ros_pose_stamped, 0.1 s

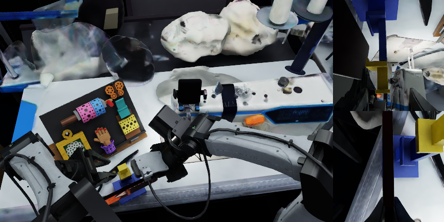R 196 106 113, -6 51 -86, 93 34 13, 9. L 209 224 153, 26 -69 -67, 95 32 3, 40. Camera -95 109 820, 58 -7 -81, -13 -99 0
right_pose: {position: {x: 0.1955, y: 0.1058, z: 0.1131}, orientation: {x: -0.537, y: -0.800, z: -0.202, w: 0.175}}
right_gripper: {position: 0.0086}
left_pose: {position: {x: 0.2090, y: 0.2238, z: 0.1533}, orientation: {x: 0.538, y: 0.740, z: -0.224, w: 0.336}}
left_gripper: {position: 0.0400}

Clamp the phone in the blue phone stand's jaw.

right_pose: {position: {x: 0.1955, y: 0.1058, z: 0.1131}, orientation: {x: -0.537, y: -0.800, z: -0.203, w: 0.176}}
right_gripper: {position: 0.0000}
left_pose: {position: {x: 0.2036, y: 0.2159, z: 0.1583}, orientation: {x: 0.521, y: 0.743, z: -0.247, w: 0.341}}
left_gripper: {position: 0.0389}
